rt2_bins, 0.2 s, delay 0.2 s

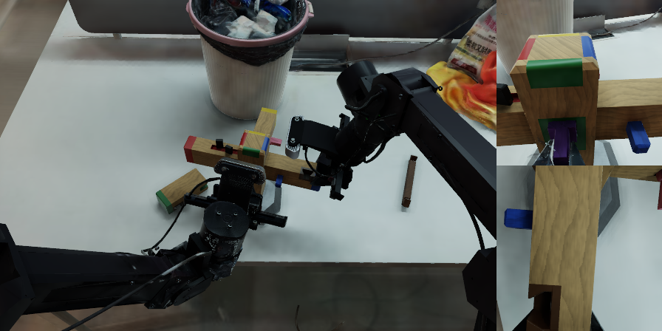R 400 -104 141, 7 35 -93, 98 -19 0, 32. L 375 27 147, 95 -20 -25, -20 -98 0, 9. Camera -2 12 716, 58 2 -81, 6 -100 2

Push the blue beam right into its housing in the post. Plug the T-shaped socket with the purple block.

0 128 128 128 128 128 128 203 130 127 128 128 126 128 255
